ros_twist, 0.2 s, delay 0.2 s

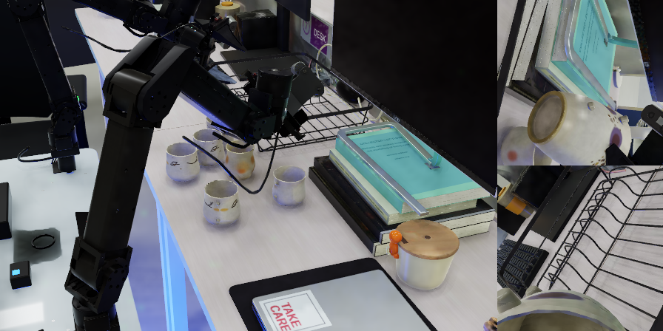R 431 48 173, 47 87 -18, 52 -43 -74, 64. L 383 180 203, 65 -68 -35, 16 -33 93, 88. Camera -10 -1026 674, 29 82 -50, 94 -33 0

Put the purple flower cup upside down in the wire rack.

right_twist: {linear: {x: 0.005, y: 0.028, z: 0.007}, angular: {x: 0.55, y: -0.08, z: 0.01}}
right_gripper: {position: 0.046}
left_twist: {linear: {x: 0.015, y: -0.004, z: 0.006}, angular: {x: -0.36, y: 0.31, z: -0.07}}
left_gripper: {position: 0.088}
